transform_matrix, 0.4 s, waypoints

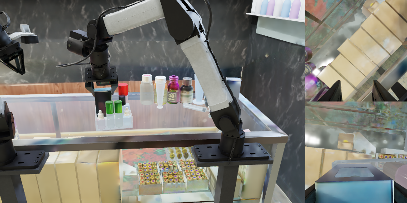R 261 71 105, 41 4 -91, 12 -99 1, 61. L 225 326 203, 26 -26 -93, -72 -69 -1, 33. Camera -561 -50 409, 92 -6 -39, -7 -100 0
right matrix: 0.903 0.116 0.413 0.261 0.108 -0.993 0.043 0.071 0.415 0.006 -0.910 0.105; gripper: 0.061
left matrix: 0.644 -0.721 0.257 0.225 -0.672 -0.693 -0.260 0.326 0.366 -0.005 -0.931 0.203; gripper: 0.033

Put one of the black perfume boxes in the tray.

right matrix: 0.907 0.121 0.404 0.264 0.112 -0.993 0.044 0.071 0.406 0.005 -0.914 0.099; gripper: 0.059
left matrix: 0.644 -0.721 0.257 0.225 -0.672 -0.693 -0.261 0.325 0.366 -0.005 -0.931 0.202; gripper: 0.032
